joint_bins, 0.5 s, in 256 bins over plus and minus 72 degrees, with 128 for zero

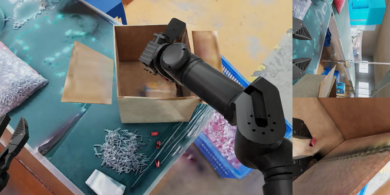R joints -85 -7 103 -44 -158 11 -68, 632 -94 58, 26 -19 -95, -54 -84 3, 36. L joints 50 22 37 -149 42 18 -8, 385 327 238, 98 -16 -15, -16 -99 2, 40. Camera 164 -3 863, 43 -1 -90, 1 -100 2

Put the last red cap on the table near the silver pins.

136 137 127 145 137 126 138 82 128 128 128 128 128 128 128 94
